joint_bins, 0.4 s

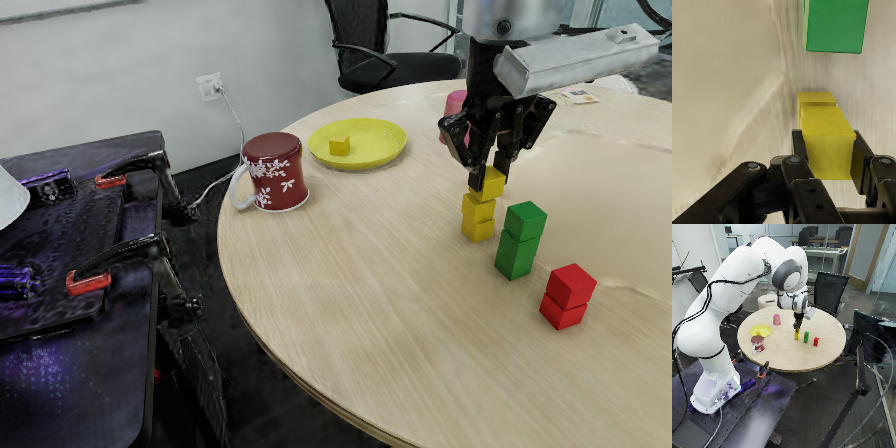R joints -46 45 34 -111 -41 144 -78, 598 -128 93, 1 1 -100, -100 0 -1, 30. Camera 306 -496 375, 20 77 -61, 95 -31 -9

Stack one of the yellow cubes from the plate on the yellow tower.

128 128 128 128 128 128 128 0
